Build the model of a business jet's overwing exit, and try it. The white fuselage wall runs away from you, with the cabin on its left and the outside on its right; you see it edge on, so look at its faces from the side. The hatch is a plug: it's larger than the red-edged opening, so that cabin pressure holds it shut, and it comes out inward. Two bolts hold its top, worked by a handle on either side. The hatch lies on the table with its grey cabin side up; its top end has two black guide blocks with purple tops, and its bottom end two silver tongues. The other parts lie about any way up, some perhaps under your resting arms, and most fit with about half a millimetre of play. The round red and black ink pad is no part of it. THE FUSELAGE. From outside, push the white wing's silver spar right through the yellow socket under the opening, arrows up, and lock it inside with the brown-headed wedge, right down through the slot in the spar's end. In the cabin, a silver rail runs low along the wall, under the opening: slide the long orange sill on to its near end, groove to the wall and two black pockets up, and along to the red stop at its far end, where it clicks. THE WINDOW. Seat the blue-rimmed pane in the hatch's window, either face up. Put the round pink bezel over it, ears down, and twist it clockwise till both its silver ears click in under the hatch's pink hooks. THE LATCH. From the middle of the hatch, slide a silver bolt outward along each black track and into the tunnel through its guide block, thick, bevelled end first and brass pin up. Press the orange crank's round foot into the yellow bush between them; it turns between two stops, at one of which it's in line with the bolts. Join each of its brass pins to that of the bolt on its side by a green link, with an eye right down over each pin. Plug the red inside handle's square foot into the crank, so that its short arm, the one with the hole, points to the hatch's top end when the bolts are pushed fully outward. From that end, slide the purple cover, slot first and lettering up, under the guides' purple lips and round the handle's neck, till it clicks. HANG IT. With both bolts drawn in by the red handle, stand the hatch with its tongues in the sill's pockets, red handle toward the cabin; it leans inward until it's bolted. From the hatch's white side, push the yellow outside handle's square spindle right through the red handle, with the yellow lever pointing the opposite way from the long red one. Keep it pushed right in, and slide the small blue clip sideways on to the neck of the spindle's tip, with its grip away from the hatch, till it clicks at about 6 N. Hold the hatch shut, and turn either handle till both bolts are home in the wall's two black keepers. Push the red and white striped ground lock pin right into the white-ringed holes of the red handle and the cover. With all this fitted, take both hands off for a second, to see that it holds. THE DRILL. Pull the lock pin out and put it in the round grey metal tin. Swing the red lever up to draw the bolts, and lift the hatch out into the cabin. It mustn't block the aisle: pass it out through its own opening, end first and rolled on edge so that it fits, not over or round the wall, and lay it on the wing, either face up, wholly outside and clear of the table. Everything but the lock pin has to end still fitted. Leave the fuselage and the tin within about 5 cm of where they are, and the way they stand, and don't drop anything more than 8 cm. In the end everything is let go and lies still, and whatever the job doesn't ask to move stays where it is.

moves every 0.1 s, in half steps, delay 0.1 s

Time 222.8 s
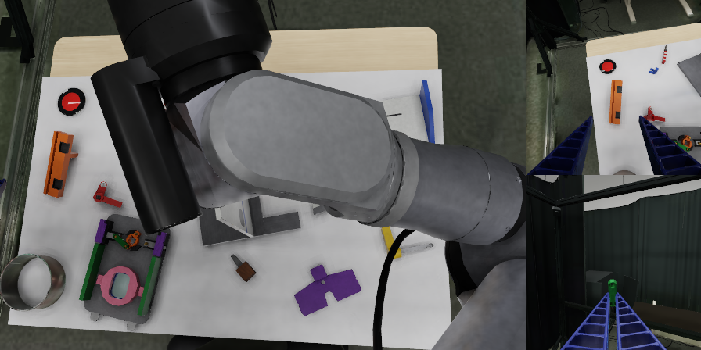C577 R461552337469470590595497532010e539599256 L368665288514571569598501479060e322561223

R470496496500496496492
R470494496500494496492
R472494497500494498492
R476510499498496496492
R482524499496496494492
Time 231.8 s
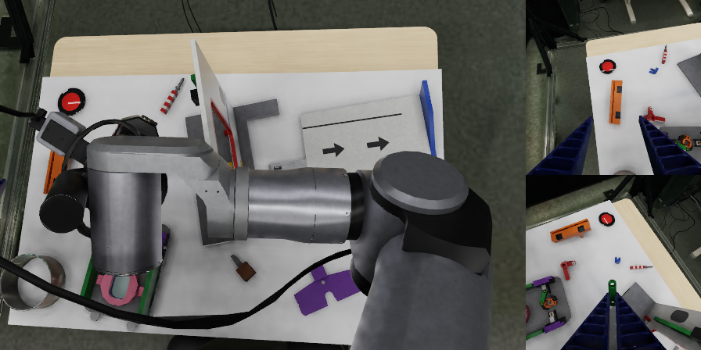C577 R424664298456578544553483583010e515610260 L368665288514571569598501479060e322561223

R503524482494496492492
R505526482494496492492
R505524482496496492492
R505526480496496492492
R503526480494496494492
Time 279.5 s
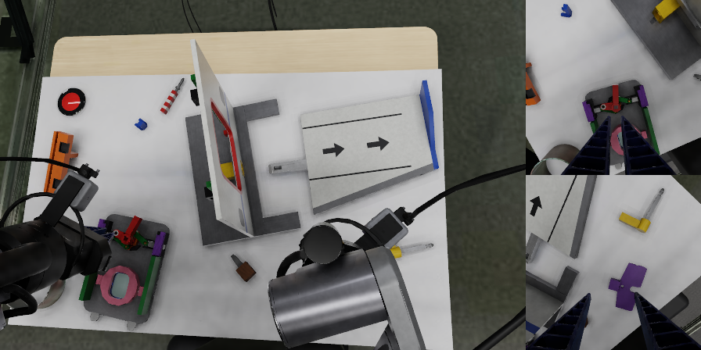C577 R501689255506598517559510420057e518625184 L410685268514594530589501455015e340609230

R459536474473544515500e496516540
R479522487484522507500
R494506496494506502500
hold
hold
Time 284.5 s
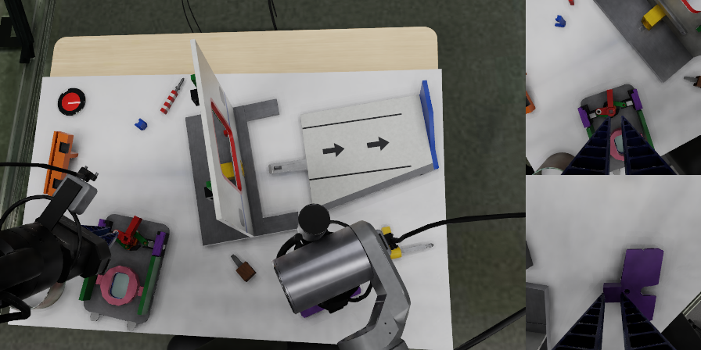C577 R494709251499600501538501408021e524627195 L413683267525591534585496448015e337606227

R480448501481520515490 L523482475520534465507
R472460507473530519490 L521482473520534463508
R466466506467534522490e507506560 L517484477520532465505
R466470504465536522490e517500557 L517486477520532465506
R474472503467534522490 L519484481522532465500
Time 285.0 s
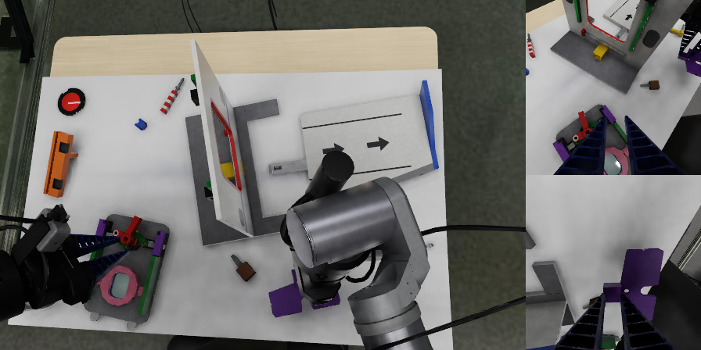C577 R486697250481596481517484403021e523629203 L421677262565567536561482423026e327591217

R468472502467534524490 L515486481522532467506
R466470502465536522490 L517486483522532465505
R464470502465536522490e516494531 L519486483520532465507
R466470500465534524490e519492523 L519484485522532465505
R470472498465534522490 L521484485522534465506
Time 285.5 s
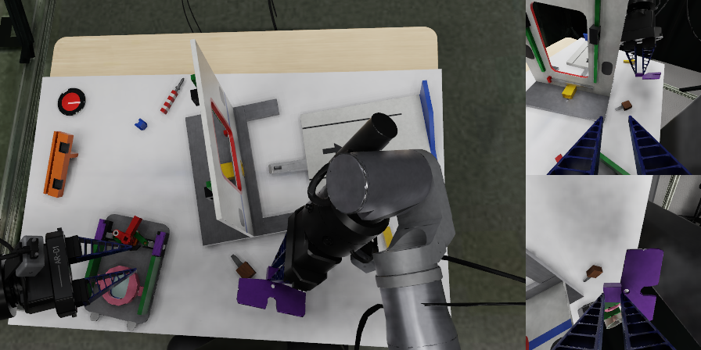C577 R477689250452580463494455411021e523629212 L428671256591534522529485405035e328594217

R468472500465536522490 L521484483522534465500
R464470502465534524490e506498504 L519484485522532465507
R464470502463534524490e514494499 L521484485522532463505
R468474500463534522490 L512494493513520479500
R466472500465536524490 L500504504504506496500
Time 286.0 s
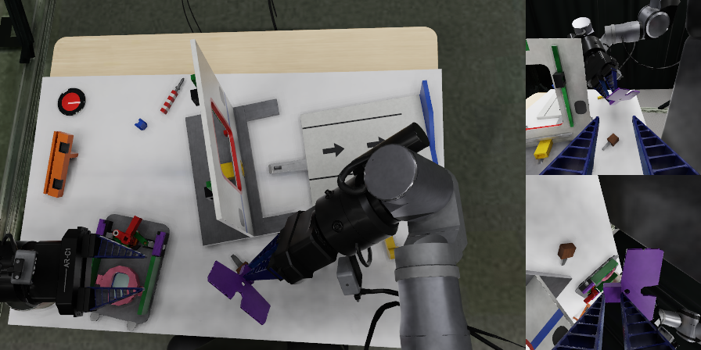C577 R467681250426554461482427434021e524629213 L435666252600500497497500400044e338608224

R466470500465536524490 L496504500
R466470500465536524490e508498470
R464470500465536524490e512494463
R468476494463532522490
R464472498463534524490
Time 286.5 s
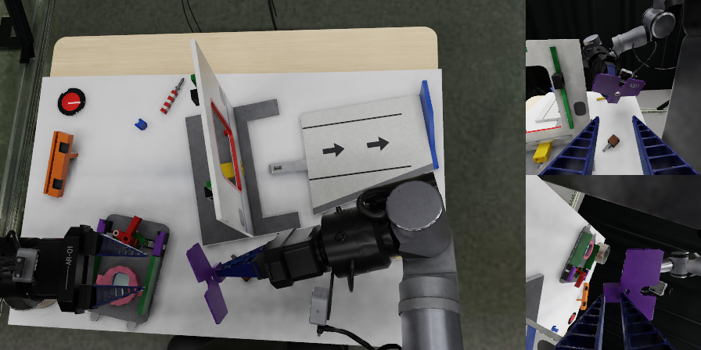C577 R457673251406525476484407467021e523629205 L435666252600500496496500400044e339609225

R466472502465536524490
R466472500465536524490e493492440
R466470500465534524490e497486438
R480486491479516513490
R494494496494504504490
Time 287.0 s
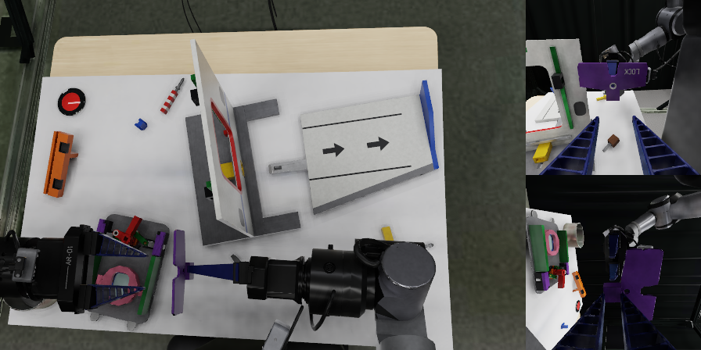C577 R448666251400501501499400499021e518628193 L435666252600500496496500400044e339609226

hold
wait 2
L522500499
L542502498500498502500
L534498498
L528498497
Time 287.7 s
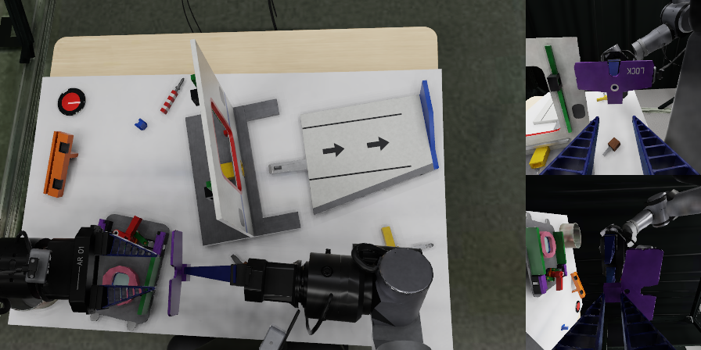C577 R448665251400500502500400501021e517628192 L439667252600501497497501400044e340610226

L530502498
L530498498
L524498499
L520498499
L518498499
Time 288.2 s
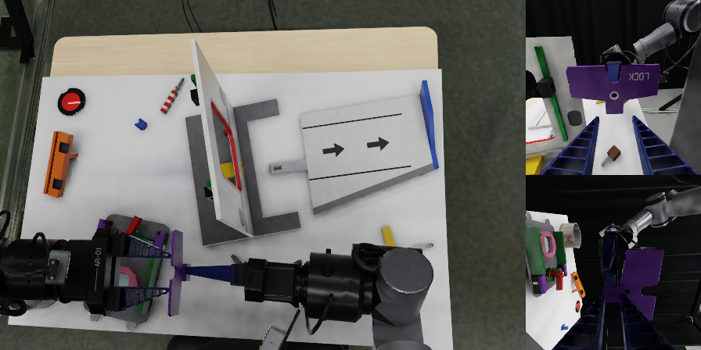C577 R448665251400500502500400501021e517628192 L446667251600501497497501400044e342612226

L510500499
L510500499
L512500501
L516498499
L514498499
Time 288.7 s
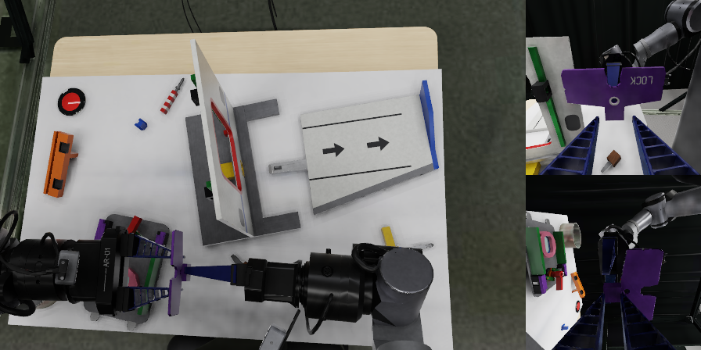C577 R448665251400500502500400501021e517628192 L448667251600501497497501400044e343613226

L508498500
hold
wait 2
L502500500500500504500
L504498502500498504500
L500498500
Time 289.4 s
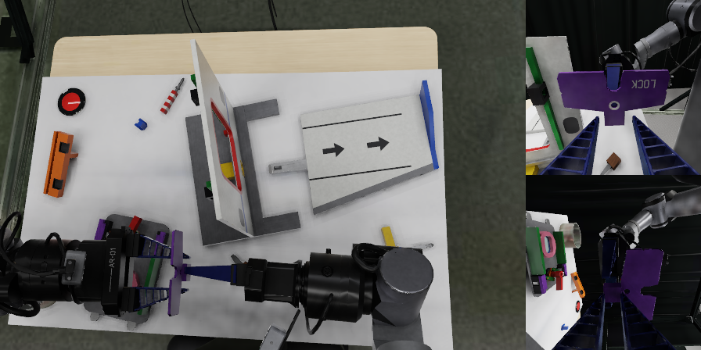C577 R448665251400500502500400501021e517628192 L450667251600502497497501400044e343614227

hold
hold
hold
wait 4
L500500502500500500460
L500500500500500500460
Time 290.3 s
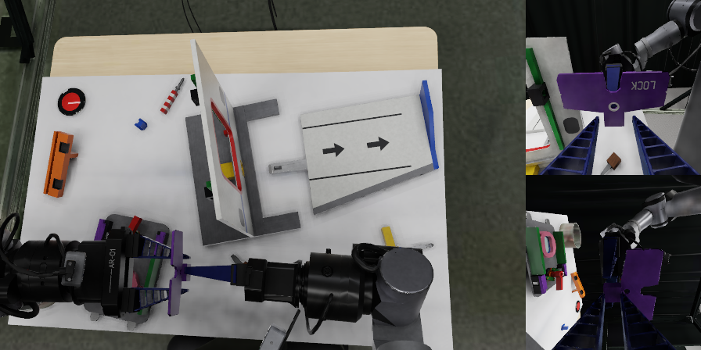C577 R448665251400500502500400501022e517628192 L450667251600502497497501400038e343613226

L500500500500500500470
L500500498500500500478
L500500498500500500478
L500500498500500500478
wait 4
R500500500500502500514
R500500500500502500510
R500500500500500500508
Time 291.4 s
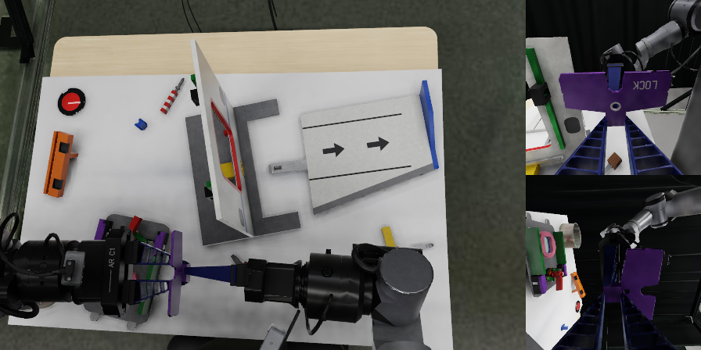C577 R448665251400500502500400500022e517628192 L450667251600502498498501400024e343613226

R498498496
R498498496
R498498496
R498498494
R498500496
R498500496
R498500496
R498500496
R498500496
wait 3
R522500499
R546500498
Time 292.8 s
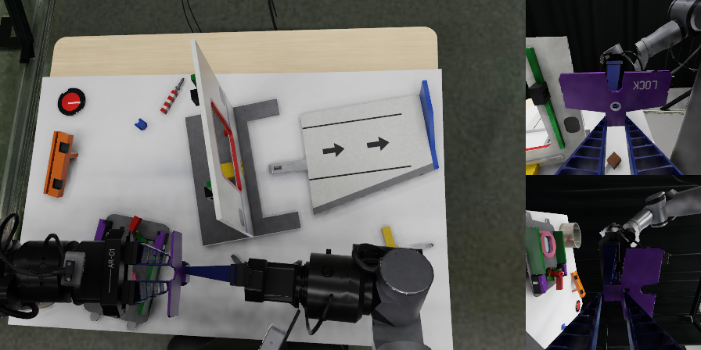C577 R449665251400500502500400500030e518628192 L450667251600502498498501400024e343613227

R560502501 L493502512510512509490
R558500501e546486508 L483502525521522517490
R550502505517504489500e546482496 L474514543531528522490
R542506504533504480500 L470530542533532526490
R536500506543502476500 L466532546535534528490
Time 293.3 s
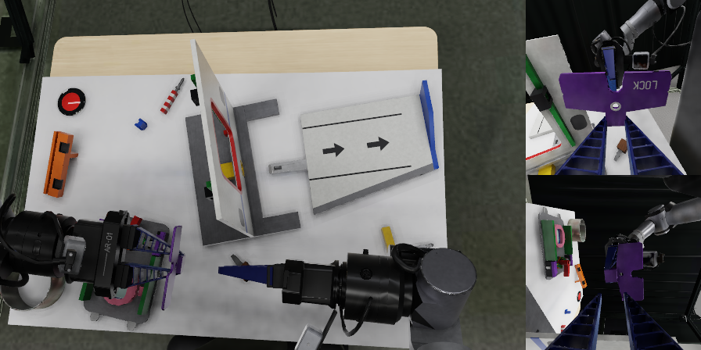C577 R461665251400503503497400495030e526626193 L448668255598513485484512402024e342609235

R537500510545502474500 L466528548535534528490
R535498512547502474500 L468522548535534528490
R535500512547500472500 L468520546535534528490
R535500512547498472506 L468516546535534526490
R535498510547496472506 L468514546535534526490
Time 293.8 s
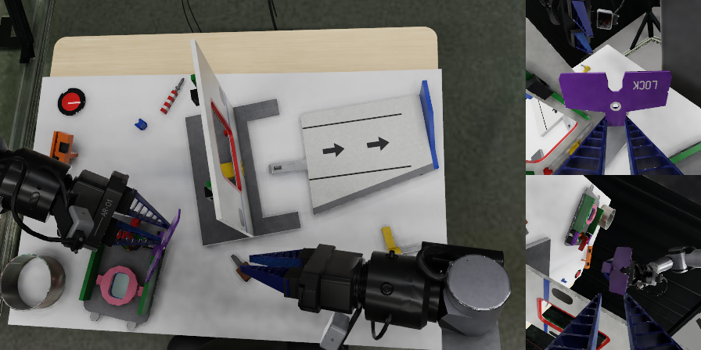C577 R470666254404525510473416453031e530621186 L439675266580547464446534423024e345597255

R535500510547496470505 L468514548535534528490
R535500510547494470500 L470514548535534526490
R535498510545492470500 L470514546535534526490
R535498510543490470500 L472514541533534526490
R535498510543490470500 L474514541535534526490
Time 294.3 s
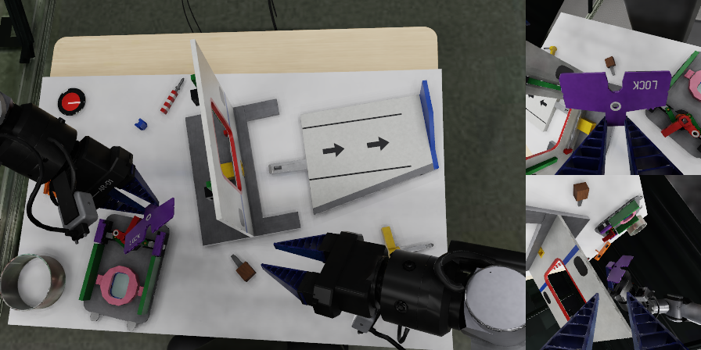C577 R478666257411542518460448424037e531618181 L431679276556574462420536453024e351586266

R535500512542488468500 L474518541535534526490
R533500510542486468505 L476524539533536526490
R533498510542486468505 L476528539533536526490
R535498510540484466505 L472550545533534526490
R535498510540484466500e513480483 L468570550533534526490
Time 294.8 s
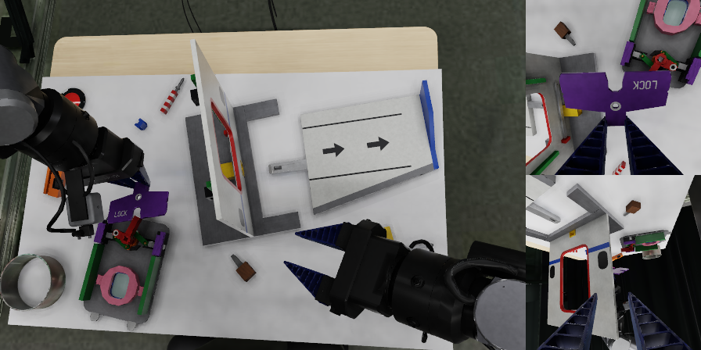C577 R487666260424558529463498407042e533615176 L424687288522595478402521495024e361579275

R533496510538482466500 L466584544533534526490
R532500508536480466500 L468588538535534526490e538560496
R531498510538480466500 L476570497519520515490e507564482
R533498510536480464500 L486552457
R532496508534478464505 L494524470
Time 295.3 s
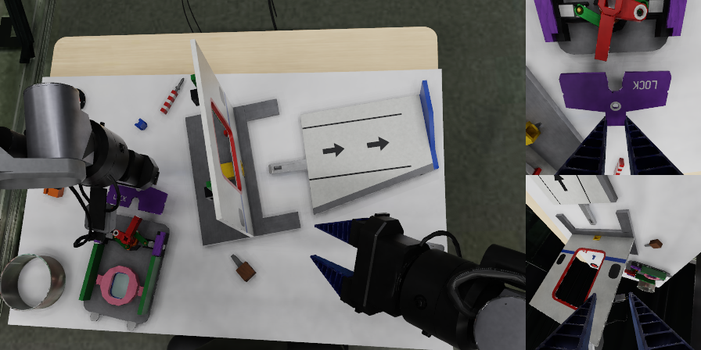C577 R495666263437568539486539409043e534611172 L416705294500600500403500523024e370588276

R531496510534478464505 L499508488
R531498510532478464500 Le487518487
R531496510532476464500 Le485520485
R532496508530474462500
R530498508530474462500
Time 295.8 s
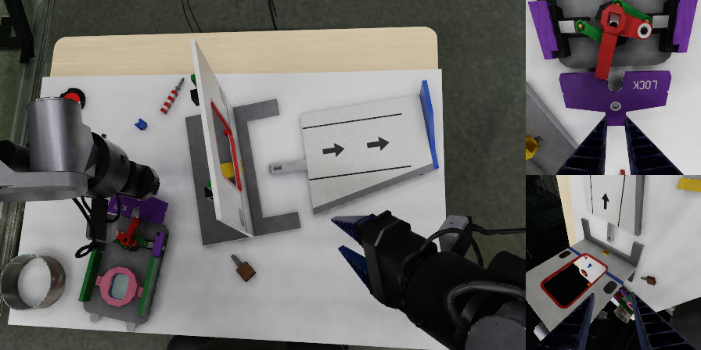C577 R503666265451573548522564426048e534608169 L416707291500600499403500523024e368592273

R531498510530474462500
R530498508528474463500
R528496509526474463506
R528496509526472463506
R528498509524472461505e511478487 Le494508492
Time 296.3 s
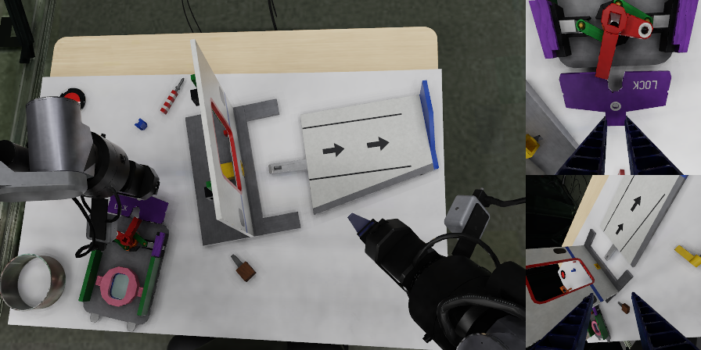C577 R511665268464573557560566454051e535604166 L416707292500600499403500522024e368593273

R528498507524472461500 Le494508492
R524496507522470461500
R528498507522472461500
R526498509522472461500
R526500507520472461500
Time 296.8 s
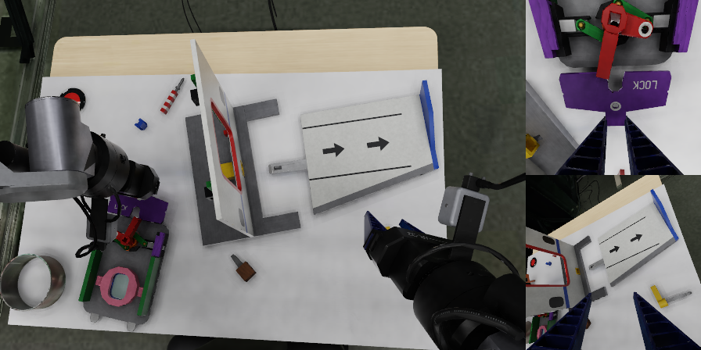C577 R519665270475571565589544487054e536600163 L416707292500600499403500522024e367594272

R524498509520470461500
R526498507518470459500
R528500507518472459506
R526500507518472459506
R516502501509484478500
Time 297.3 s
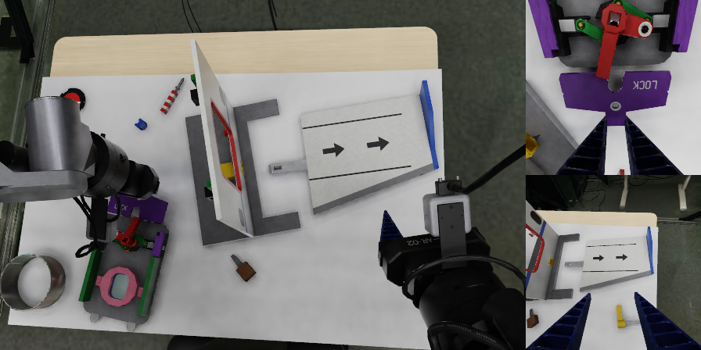C577 R526664273482567572598507517058e537596161 L416707292500600499403500522024e367594272

R504502498502496494500e510490501
hold
hold
hold
hold
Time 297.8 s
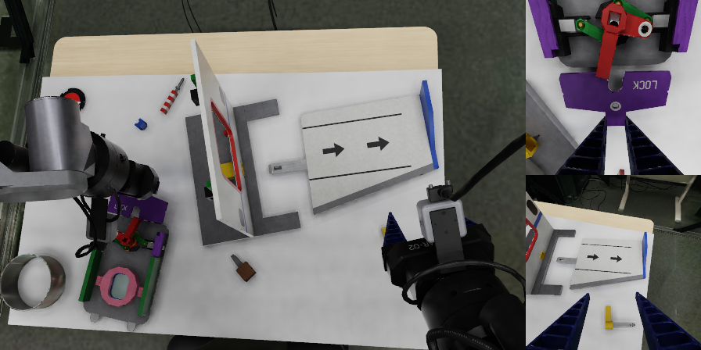C577 R527665273484566573598500522060e538594161 L416707292500600499403500522024e367594272

L498500494
L497500488498498500490
L499500486
L499500486496498500490
L497500484
L497500486496500502490
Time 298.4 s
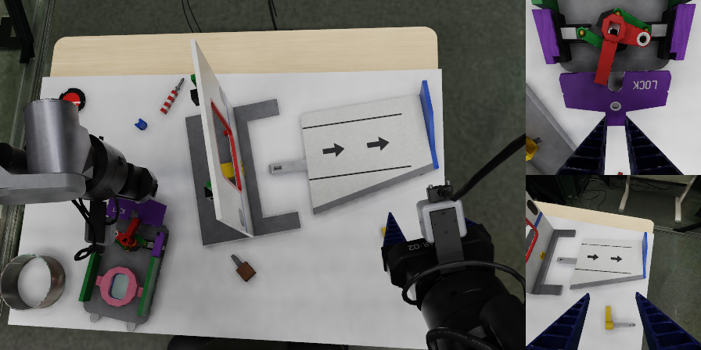C577 R527665273483566573598500522060e539594160 L415707290500600498402500521024e366594272

L500500492
L502500496
hold
hold
L502500494
L501500490
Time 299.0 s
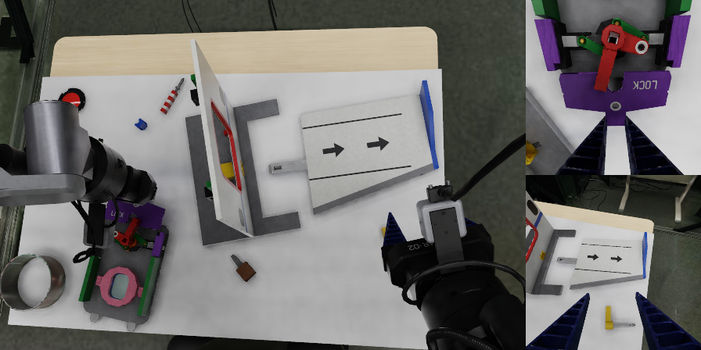C577 R527665273483566573598500522060e539594160 L415707288499600496402500521024e366594272

L502500492504500500490
L498500494508500500490
L498502492508500500490
L500502492508500500490
L500502492
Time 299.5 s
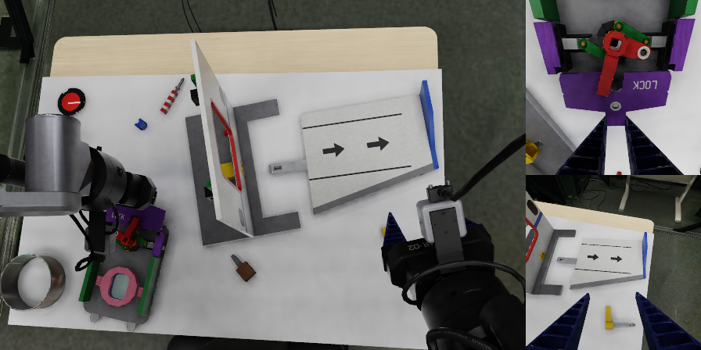C577 R527665273483566573598500522060e539594160 L415707288499600503402499520024e365594271

L497502488
L495500490
L497500490
L500502494498500498490
L500502494498500494490
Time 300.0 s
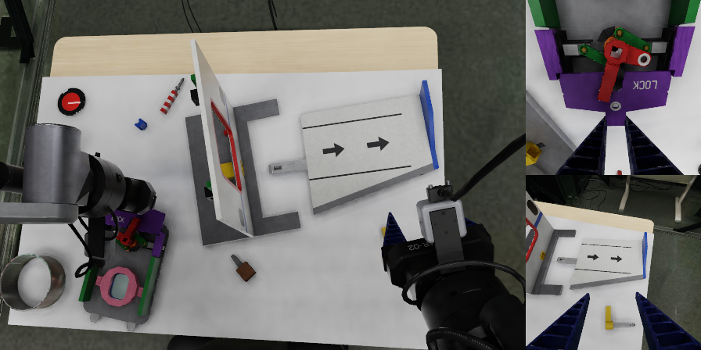C577 R527665273483566573598500522060e539594160 L415707286500600504402499521024e364594271

L498502494e485506489
L498500492
L502500492
L502500492
L500500494498500502490
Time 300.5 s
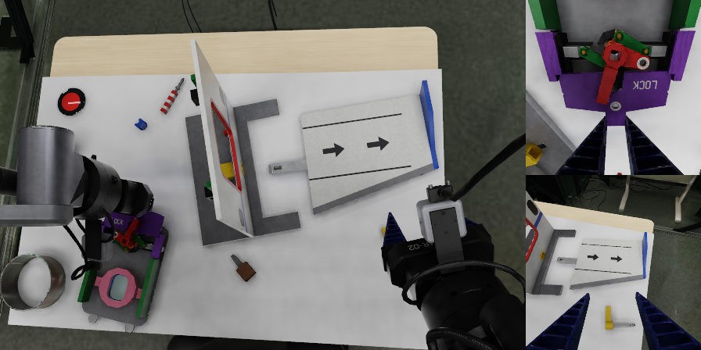C577 R527665273483566573598500522060e539594160 L414707285502600503402501521024e362595269

L500500492
L502500492
L502500492
L499500490
L497502488
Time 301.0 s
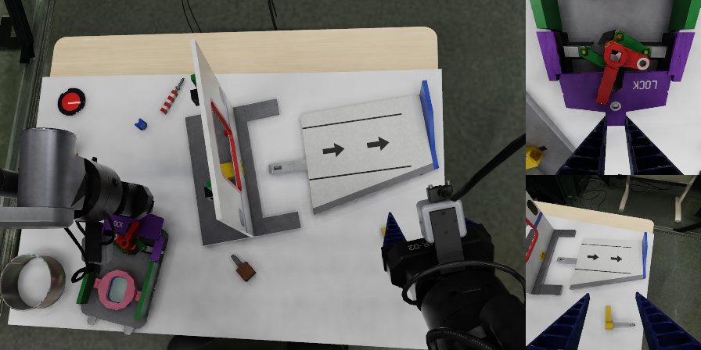C577 R527665273483566573598500522060e539594160 L414707284501600503402500520024e362595269

L497502490
L500502494
L500500496
hold
L500500502
L500500508
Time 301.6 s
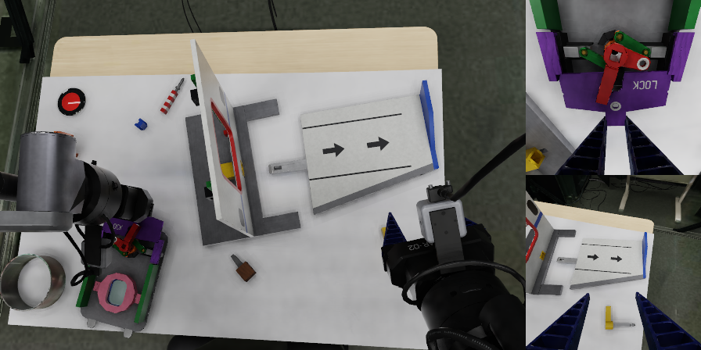C577 R527665273483566573598500522060e539594160 L414707283501600502402500521024e362595269

L503500512
L507498514
L506498510
L506500504
L506500502
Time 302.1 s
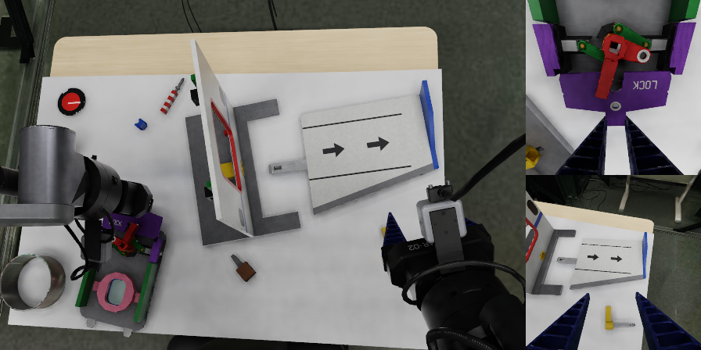C577 R527665273483566573598500522060e539594160 L414708285500600502402500520024e362595270

L506500500
L504498500
L506498500
L506498500
L504498500
L504498500
L504500502
L504500502
L504498502
L504498500
L504498500
L504498500
L504498500
L504498500
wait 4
L500502504492502504490
L498502506486504507490
L499500512492502504490
L496500506
